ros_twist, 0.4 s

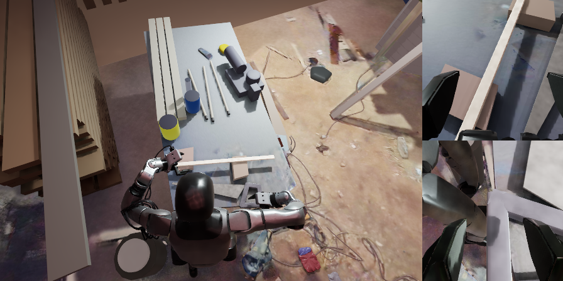R 113 -231 46, -1 76 -64, 100 0 -1, 49. L 285 76 149, 34 -76 -55, -92 -39 -3, 82. Camera -111 -23 1073, 48 -2 -88, -2 -100 1

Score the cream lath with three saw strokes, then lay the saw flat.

right_twist: {linear: {x: 0.002, y: -0.003, z: -0.025}, angular: {x: 0.01, y: 0.00, z: 0.00}}
right_gripper: {position: 0.050}
left_twist: {linear: {x: 0.000, y: 0.000, z: 0.000}, angular: {x: 0.00, y: 0.00, z: 0.00}}
left_gripper: {position: 0.082}
